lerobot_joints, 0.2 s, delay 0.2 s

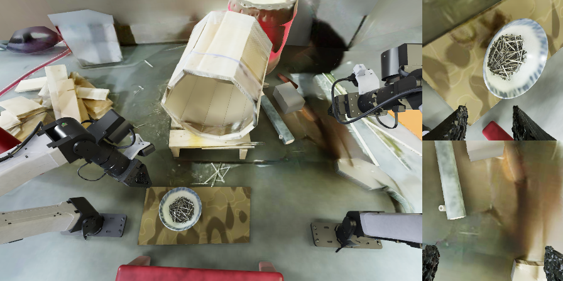R joints 2 78 79 -62 -4 -6, 324 -374 237, 46 9 -88, 16 -99 -2, 83. L joints -37 64 51 -67 29 -16, 105 218 153, -18 -47 -86, -37 -78 50, 37. Camera -85 4 732, 51 4 -86, 4 -100 -2
{"right_j1.pos": 1.8, "right_j2.pos": 78.3, "right_j3.pos": 78.9, "right_j4.pos": -62.4, "right_j5.pos": -4.2, "right_j6.pos": -6.2, "right_grip.pos": 89, "left_j1.pos": -37.4, "left_j2.pos": 63.9, "left_j3.pos": 51.1, "left_j4.pos": -67.1, "left_j5.pos": 28.8, "left_j6.pos": -15.8, "left_grip.pos": 39}

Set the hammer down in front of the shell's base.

{"right_j1.pos": 8.3, "right_j2.pos": 85.1, "right_j3.pos": 72.6, "right_j4.pos": -45.4, "right_j5.pos": -1.7, "right_j6.pos": -3.3, "right_grip.pos": 79, "left_j1.pos": -37.6, "left_j2.pos": 63.3, "left_j3.pos": 52.1, "left_j4.pos": -70.9, "left_j5.pos": 30.9, "left_j6.pos": -15.4, "left_grip.pos": 41}
